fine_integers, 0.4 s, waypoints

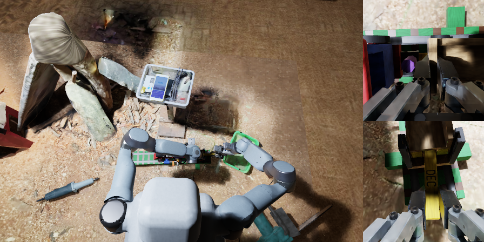R 400 -229 103, 0 59 -81, 100 -4 -3, 15. L 405 -80 122, 24 0 -97, 3 -100 0, 8. Camera 25 -30 1568, 40 1 -92, 3 -100 0
40033,-22852,10327,-18998,-18128,-5854,1504,40454,-8039,12220,-31172,-484,-3805,808

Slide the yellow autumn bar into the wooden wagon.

40366,-22217,10330,-18410,-18331,-5891,1244,40454,-8047,12220,-31156,-494,-3794,0
